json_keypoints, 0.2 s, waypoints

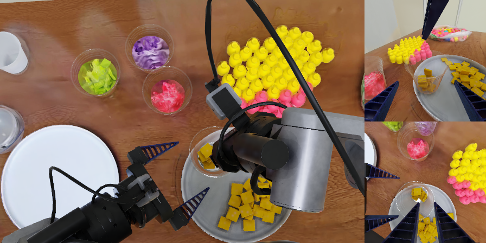R 304 -90 146, 30 25 -92, 54 -84 -5, 29. L 260 -16 84, 48 -85 -21, -87 -49 -1, 102. Camera 174 5 1003, 19 -1 -98, -8 -100 0
{"right": {"points": [267.3, -120.0, 255.9, 290.5, -69.5, 146.8, 316.8, -110.4, 144.3]}, "left": {"points": [202.6, 86.5, 109.6, 206.3, -45.6, 83.6, 313.2, 13.9, 84.5]}}

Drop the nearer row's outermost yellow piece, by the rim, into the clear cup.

{"right": {"points": [273.5, -129.5, 267.9, 297.2, -78.9, 159.0, 323.4, -119.6, 156.6]}, "left": {"points": [193.0, 99.4, 126.0, 196.0, -33.1, 100.7, 303.7, 26.5, 101.2]}}
